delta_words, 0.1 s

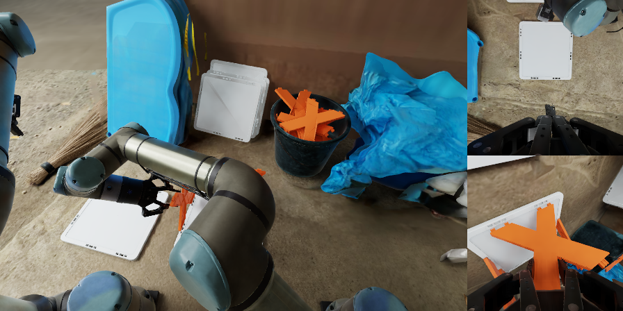R -188 696 444, 83 54 17, 19 -55 81, 41. L -592 464 508, 0 100 0, -25 0 -97, 0. Camera 853, 0 74 67, 100 0 0

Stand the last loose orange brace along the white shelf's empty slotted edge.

R down 3 near 1 tipaway 0 close 15 L right 0 tipaway 0 close 1
